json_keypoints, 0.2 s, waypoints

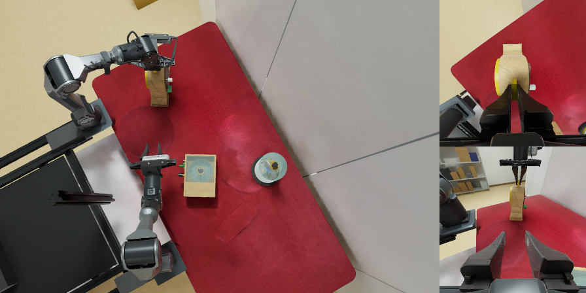R 164 68 157, 37 85 -38, 92 -40 1, 36. L 306 332 175, 3 13 -99, 87 -49 -4, 9. Camera 283 -223 1397, 8 14 -99, 88 -48 0
{"right": {"points": [119.7, -33.7, 202.6, 138.6, 79.0, 156.6, 189.6, 56.9, 157.1]}, "left": {"points": [302.8, 316.2, 293.6, 318.7, 324.7, 174.1, 293.3, 339.0, 175.3]}}

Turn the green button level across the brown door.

{"right": {"points": [121.0, -32.9, 203.1, 140.0, 80.1, 157.7, 191.8, 57.4, 158.1]}, "left": {"points": [298.6, 318.2, 307.1, 309.0, 335.3, 188.3, 289.1, 337.5, 188.6]}}
